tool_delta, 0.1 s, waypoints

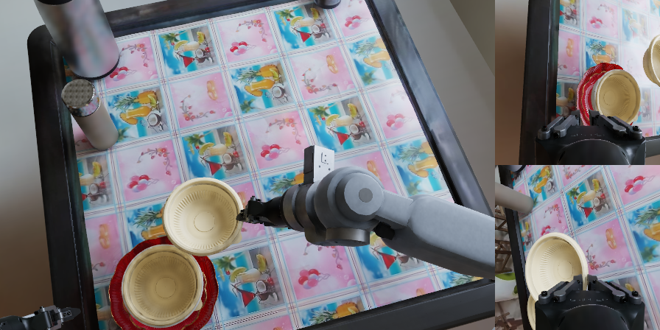R -11 888 264, -50 85 17, 86 51 -3, 8. L -298 874 93, 34 89 31, 88 -42 24, 15. Camera 1038, 0 92 38, 100 0 0

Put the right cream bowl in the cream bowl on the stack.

R468483505501496493492 L500500500500500500499
